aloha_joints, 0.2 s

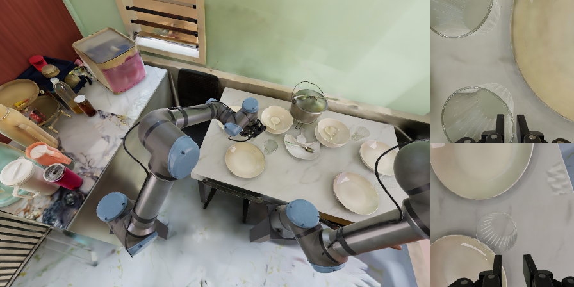R joints -156 -115 -79 -84 100 -31, 179 -992 197, 13 17 -98, -57 -79 -21, 25. L joints -132 -129 -81 -48 89 102, 478 -225 79, 12 -17 -98, -58 79 -21, 16. Camera -174 -13 1019, 52 -1 -85, 3 -100 3
[-2.299, -2.255, -1.407, -0.831, 1.551, 1.774, 0.18, -2.718, -2.011, -1.376, -1.459, 1.752, -0.538, 0.29]

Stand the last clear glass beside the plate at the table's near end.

[-2.299, -2.252, -1.406, -0.835, 1.551, 1.774, 0.29, -2.718, -2.011, -1.376, -1.459, 1.752, -0.538, 0.29]
